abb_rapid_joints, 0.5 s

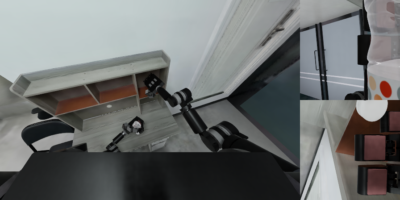R joints 142 -103 -117 -57 6 28 -27, 692 -31 648, 19 57 -80, 95 -32 0, 11, tips -23 93 157, -24 130 157, -39 117 105, -36 136 80. L joints 59 100 166 5 148 -62 -101, 404 59 487, 3 -58 81, -33 76 56, 0, tips -19 -101 153, -24 -94 117, -32 -109 91, -30 -130 68. Torso joints 21. Base. Camera 113 0 1265, 61 1 -79, 0 -100 -1
T_ROB_R: MoveAbsJ [141.7,-103.1,-116.8,-57.4,6.1,28.0,-27.3], vmax, fine, tool0;
T_ROB_R: g_MoveTo 11.4;
T_ROB_R: Set_thumb [-23.2,93.4,157.2];
T_ROB_R: Set_index [-23.8,129.6,157.4];
T_ROB_R: Set_middle [-38.7,116.9,104.8];
T_ROB_R: Set_ring [-36.3,135.8,80.4];
T_ROB_L: MoveAbsJ [59.1,100.1,165.5,4.9,148.0,-61.7,-100.6], vmax, fine, tool0;
T_ROB_L: g_MoveTo 0.0;
T_ROB_L: Set_thumb [-19.1,-100.5,153.4];
T_ROB_L: Set_index [-24.0,-94.5,117.0];
T_ROB_L: Set_middle [-31.7,-109.4,90.9];
T_ROB_L: Set_ring [-30.2,-129.6,67.7];
Set_torso [21.5];
Set_base [0.0,0.0,0.0];

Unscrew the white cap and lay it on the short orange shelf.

T_ROB_R: MoveAbsJ [146.6,-105.7,-117.0,-47.7,1.3,24.2,-21.6], vmax, fine, tool0;
T_ROB_R: g_MoveTo 10.0;
T_ROB_R: Set_thumb [-23.1,93.4,157.3];
T_ROB_R: Set_index [-23.7,129.7,157.5];
T_ROB_R: Set_middle [-38.4,116.3,104.3];
T_ROB_R: Set_ring [-36.2,135.3,80.0];
T_ROB_L: Set_thumb [-19.4,-100.4,153.5];
T_ROB_L: Set_index [-24.7,-94.3,117.0];
T_ROB_L: Set_middle [-31.9,-109.7,91.1];
T_ROB_L: Set_ring [-30.3,-129.9,67.9];
Set_base [-0.1,-0.1,0.0];
